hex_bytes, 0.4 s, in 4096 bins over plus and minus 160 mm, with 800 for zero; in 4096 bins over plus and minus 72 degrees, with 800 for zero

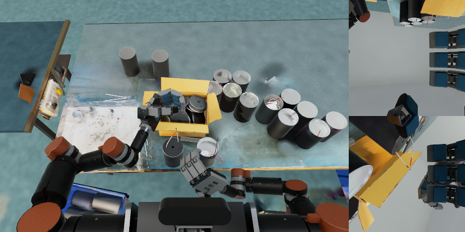R 43 1010 317, -30 31 90, 18 95 -27, 28, tips -99 -66 136, -95 -105 132, -70 -123 129, -44 -137 125. L 5 809 487, 94 -19 -29, 35 48 81, 34, tips -100 66 135, -97 112 134, -70 127 131, -42 138 125. Camera 1232, -2 88 48, 100 2 0

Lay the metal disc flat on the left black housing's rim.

done
